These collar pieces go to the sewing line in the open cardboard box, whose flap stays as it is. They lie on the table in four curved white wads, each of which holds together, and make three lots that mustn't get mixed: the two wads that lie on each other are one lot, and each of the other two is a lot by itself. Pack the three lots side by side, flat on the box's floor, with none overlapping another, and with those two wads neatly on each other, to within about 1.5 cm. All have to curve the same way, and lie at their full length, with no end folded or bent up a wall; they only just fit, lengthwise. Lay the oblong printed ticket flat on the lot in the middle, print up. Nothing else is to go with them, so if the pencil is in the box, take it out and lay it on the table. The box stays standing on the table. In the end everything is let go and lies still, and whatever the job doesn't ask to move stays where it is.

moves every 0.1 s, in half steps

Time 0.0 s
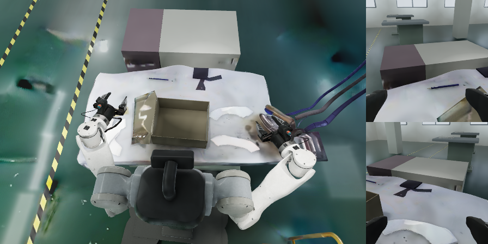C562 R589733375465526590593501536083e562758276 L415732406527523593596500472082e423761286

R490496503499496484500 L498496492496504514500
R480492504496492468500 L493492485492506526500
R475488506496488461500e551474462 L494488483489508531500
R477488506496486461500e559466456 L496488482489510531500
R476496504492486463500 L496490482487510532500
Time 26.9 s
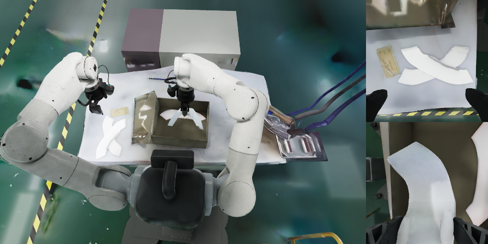C562 R499738385498597475506525597049e547652344 L406718382500600500497500400082e388644305

hold
hold
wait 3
R496522499e499512509
R487574498e500542525
R477634487498502501490e499578542
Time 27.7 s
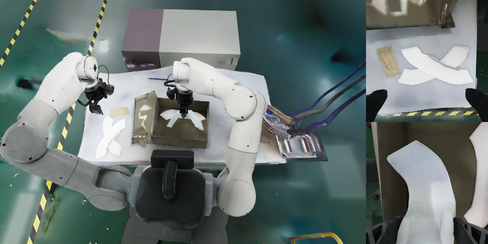C562 R498748386498597476506524597049e547657347 L406718382500600500497500400082e388644305

R471672469e501606548
R470676453e502618544
R474648447496500499490e502606531
R482594457e501572516
R491538478e500530506
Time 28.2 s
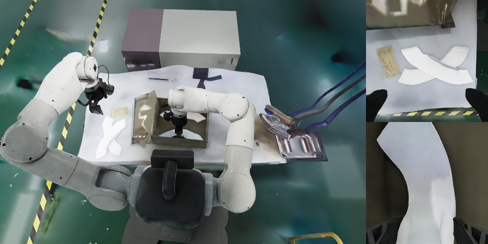C562 R492782377498597475507525596049e547679355 L406718382500600500497500400082e388644305

R497506497
hold
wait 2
R500502500
R500506500
R499508498
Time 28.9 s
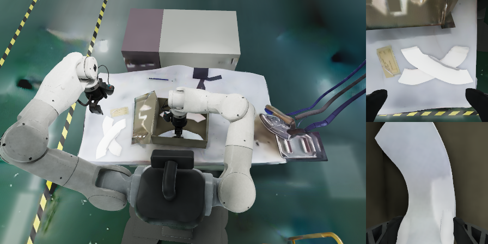C562 R492783377498597475507525596049e547680355 L406718382500600500497500400082e388644305

R501510497e479480499
R501510497e472474499
R508506504
R504506501
R499508498
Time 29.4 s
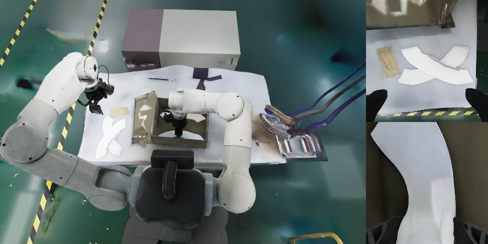C562 R492785376498597475507525596049e543677355 L406718382500600500497500400082e388644305

R499508496498502501490e474482498
R499504498e474480498
R509500508
R504500505
hold
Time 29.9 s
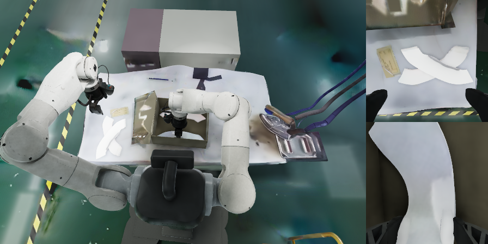C562 R492786376497596474508526596049e540675354 L406718382500600500497500400082e388644305

hold
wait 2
R500500500500498500514
R500500500500498500511
R500500500500500500508
hold
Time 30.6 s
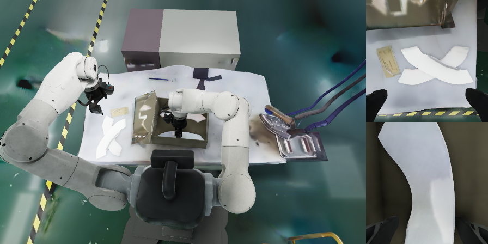C562 R492786376497596474507526596059e540675354 L406718382500600500497500400082e388644305

hold
hold
hold
hold
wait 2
R509482510504502499500e511486496
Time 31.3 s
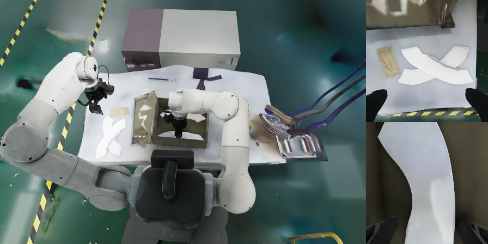C562 R492785376498597474508526596059e542673354 L406718382500600500497500400082e388644305

R531442532511504503500e539454485
R552394550521506506500e572422468
R557366553528508508500e587408451
R546372538526506508500e579420445
R527412519516502505500e552448458
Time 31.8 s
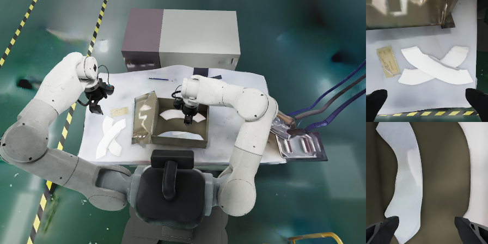C562 R504760387492599492513509599059e557658346 L406718382500600500497500400082e388644305

R510462505507500502500e521480481
R501492497
hold
hold
hold
R526492510504504499500e511492490
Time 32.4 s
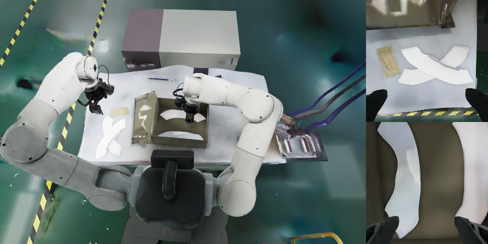C562 R505757387491599494513507599059e561655342 L406718382500600500497500400082e388644305

R594470530512518492500e541472464
R671446541520534485500e574452430
R709434529523544486500e592450403
R700438502520544491500e593460392
R658456482514538498500e576478404
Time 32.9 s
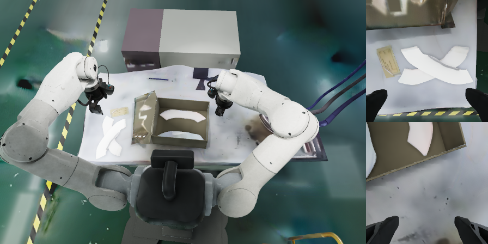C562 R548744392501599511543489590059e578646325 L406718382500600500497500400082e388644305

R594476478508524499500e548492434
R536492488504510499500e520498472
R505498496
hold
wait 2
L496522499505484503491
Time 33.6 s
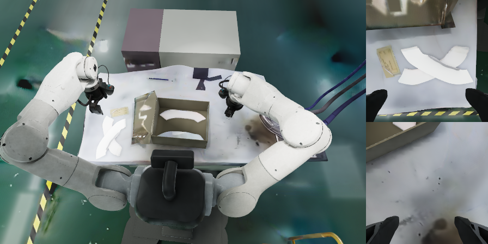C562 R556742390503599514549486586059e583645317 L405719382500600501500501400081e388645304

L491542497509468503491
L489554491509464503495
L491554492511464503500
L493554492511464501500e483516487
L492554490508464499500e482520489
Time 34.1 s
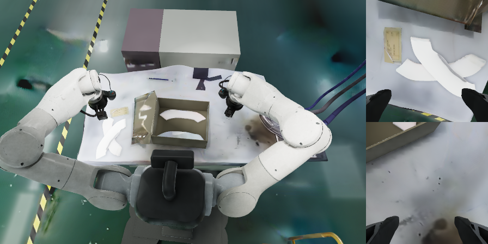C562 R556742390503599514549487586059e583645317 L402732381496599510533511406074e384649301

L489554491508464499500
L491554492508464498500
L493554492507464496500
L493556492505464496500e477540499
L493556492505464496500e489520506
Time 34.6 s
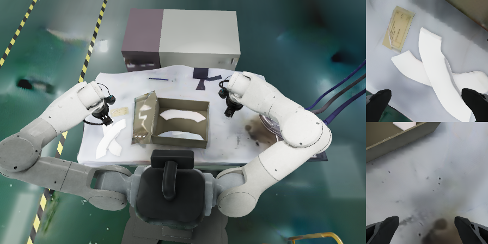C562 R556742390503599514549487586059e583645317 L400745381493598516563517424074e377658300

L491558490503464495500
L490554489501466496500
L491546490501472496500e502502512
L491536492499478498500
L496520495499488498500
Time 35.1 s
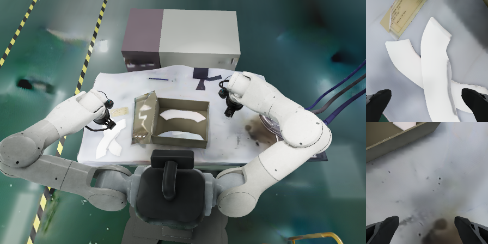C562 R556742390503599514549487586059e583645317 L397756379493598516581515443074e376660303

L499516498499490498500e512484511
L496516499501488497500e520472515
L491518497500488500500
L493516498500490500500
L498514501502492499500e518476515
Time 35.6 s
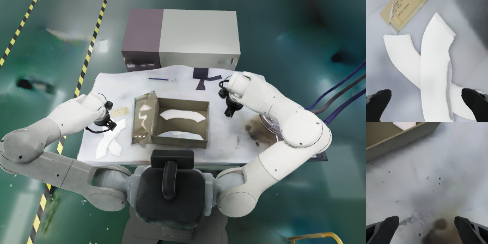C562 R556742390503599514549487586059e583645317 L397760379493598516586514452074e379658305

L498512501501490497500e527466519
L492514496500490500500
L494512496500494500500
L499506498e516484512
Le516482512
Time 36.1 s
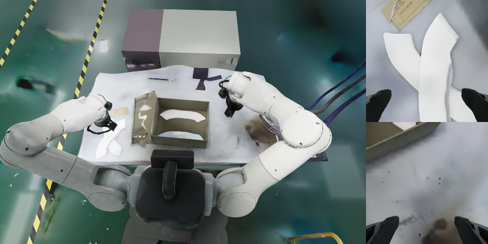C562 R556742390503599514549487586059e583645317 L396762379493598516589514456074e382653308

hold
L499502496
hold
hold
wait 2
L500524500492500496500
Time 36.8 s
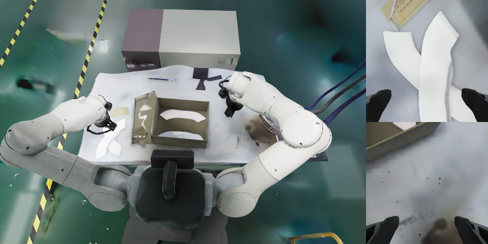C562 R556742390503599514549487586059e583645317 L396763378494599515589513456074e384652309

L500548500483500493500
L494558502481498494500e524514566
L495556504483498493500e531512568
L495554504488500495500
L495548504493500498500
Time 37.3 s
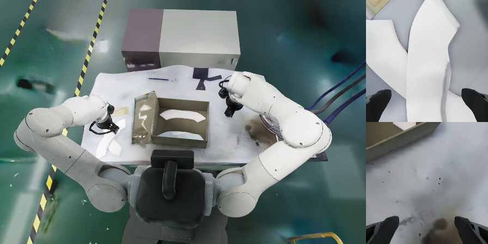C562 R556742390503599514549487586059e583645317 L396776378499600502589501455074e387656322

L499534503
L499526503
L499524503e511506522
L499522503e513504519
L496518499
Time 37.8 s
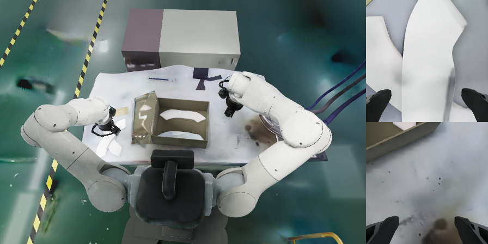C562 R556742390503599514549487586059e583645317 L396784378500600500589500455074e389660327

L497512499
L499510503
L499512504
L499512503
L501512502
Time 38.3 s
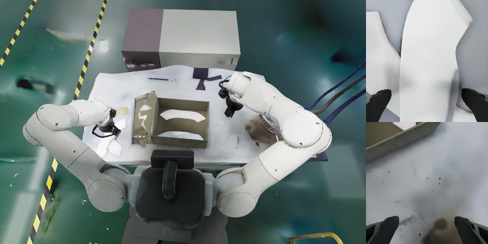C562 R556742390503599514549487586059e583645317 L396787378500600500589500455074e389661328

L501510502
L499504503
hold
hold
hold
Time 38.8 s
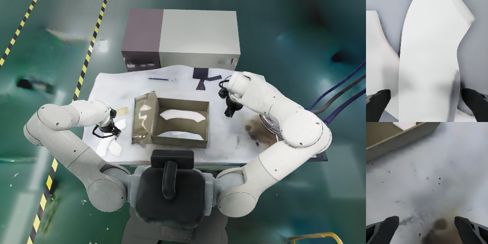C562 R556742390503599514549487586059e583645317 L396787378500600500589500455074e389662329

hold
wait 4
L500502500500500500463
L500502500500500500463
L500500500500500500476
L500500500500500500484
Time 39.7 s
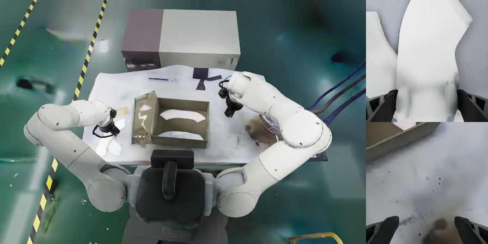C562 R556742390503599514549487586059e583645317 L396788378500600500589500455053e389662329

L500500500500500500484
L500500500500500500484
hold
hold
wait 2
L500452500
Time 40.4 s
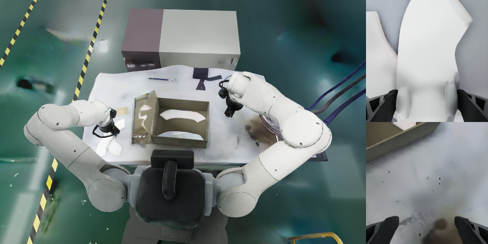C562 R556742390503599514549487586059e583645317 L396786378500600500590500455053e389661328

L500406500503500501490
L506386506507502502490
L513388500505504503490
L526392502507512502490
L537396505508518504490
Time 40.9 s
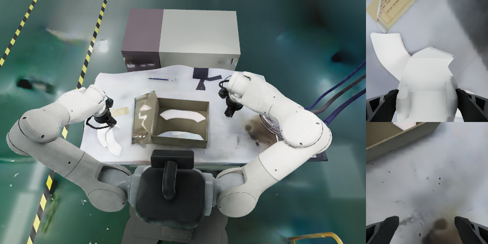C562 R556742390503599514549487586059e583645317 L400758379498600505587504451053e392646315

L549400503508520504490e553432462
L557402507509524503490e562432465
L557406507508526506490
L559406508508526506490
L559420508508522504490
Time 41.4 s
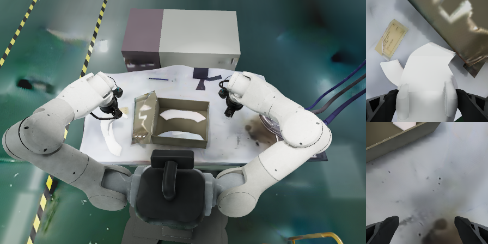C562 R556742390503599514549487586059e583645317 L415734381497599513574511434053e403633305

L555436507505520503490e556464480
L530468501501512502490e546474491
L505490503
hold
hold
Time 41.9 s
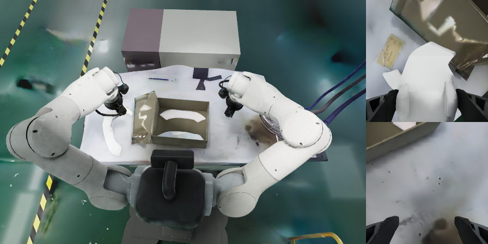C562 R556742390503599514549487586059e583645317 L420728382498599515569512429053e409629303

hold
hold
hold
hold
hold
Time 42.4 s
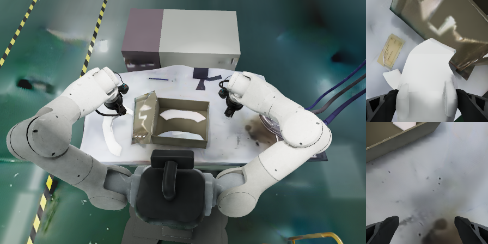C562 R556742390503599514549487586059e583645317 L420728382497599514569512429053e409629303

hold
hold
L524486503503506501490
L548470505503514503490
L565470506503518501490
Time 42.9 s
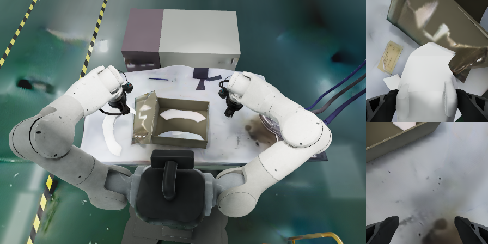C562 R556742390503599514549487586059e583645317 L426724383497599516565514425053e412627303

L566476508503518501490e545484502
L568486509502518499490e549484509
L569492511500516500490
L568498509500516500490
L571498511500516500490
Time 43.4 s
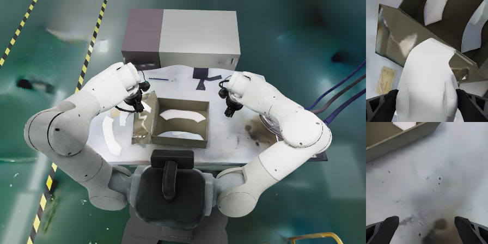C562 R556742390503599514549487586059e583645317 L444722385499599517553515416053e422625306

L571500511499516498490
L571500511499516498490
L570500509502516499490
L572498508502516499490
L570498509499516498490
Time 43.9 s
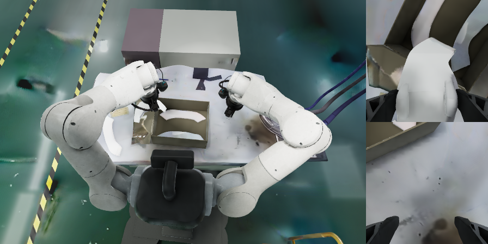C562 R556742390503599514549487586059e583645317 L461722387502599517541514410053e430625312

L571500511499516498490
L569506511500516500490e541506522
L570512509500518500490e542508524
L566522508498518501490
L564528509496518501490
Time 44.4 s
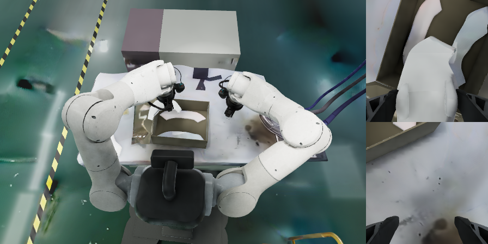C562 R556742390503599514549487586059e583645317 L478725390504599515526513404053e439628319

L557538507496520501490
L551546507494520502490
L541554503493516504490
L537558505493516504490
L530556503494516502490e516534543
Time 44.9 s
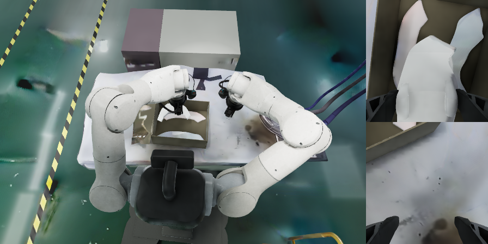C562 R556742390503599514549487586059e583645317 L489739391503600509510509401053e448635329

L523548501494512502490e508530537
L519538500496508501490
L511520501
L509516501498506501490
L509518503498506501490
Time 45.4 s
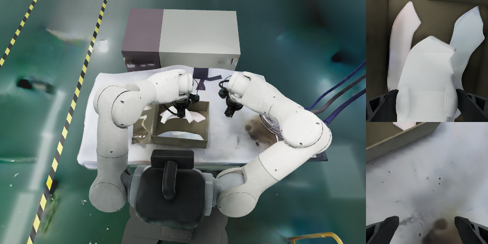C562 R556742390503599514549487586059e583645317 L493746392502600506504506400053e450640335

L508520499496504501490
L507516502
L507512502500504500490
L504512501
L504512501498504501490
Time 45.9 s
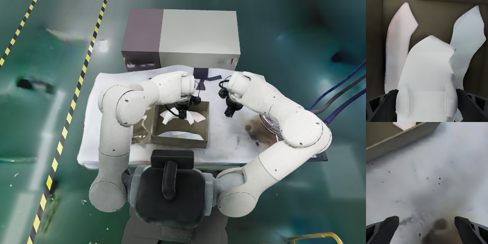C562 R556742390503599514549487586059e583645317 L494750392501600505501505400053e452642337

L504512499
L504508501e493510511
L503504501e490506509
hold
hold
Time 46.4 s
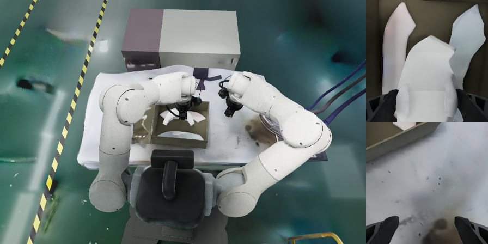C562 R556742390503599514549487586059e583645317 L495752392501600504500504400053e452645339

hold
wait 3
L507528502498506501490
L514554504494510502490
L515570501494510502490
L512568505496506501490
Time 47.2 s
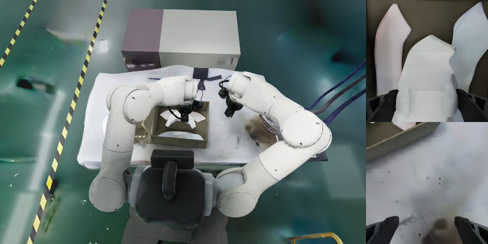C562 R556742390503599514549487586059e583645317 L497762392501600501494501400053e454651344

L507570502e499552536
L504570501498504501490e492554534
L503564497
L504552499
L500542500
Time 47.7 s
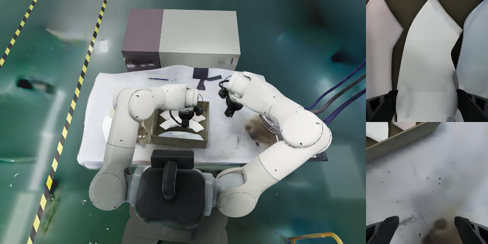C562 R556742390503599514549487586059e583645317 L498778393500600500492500400053e455662350

L499524498
L499520498e489520512
L500522500e489524512
L501524497
L502516499
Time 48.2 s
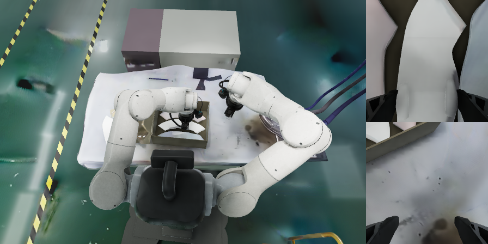C562 R556742390503599514549487586059e583645317 L498783393500600500492500400053e454667352

L500514500
L500514500
L500514500
L500514500
L500512500
